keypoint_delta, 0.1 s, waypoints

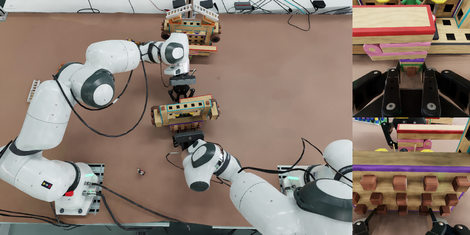R 42 1022 283, -11 62 77, 99 -1 14, 78. L 24 1023 416, 5 67 -74, -99 -4 -10, 32. Camera 1044, -1 95 33, 100 1 0

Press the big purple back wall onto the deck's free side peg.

R501500504542501506461501494 L499498505534505507473502501
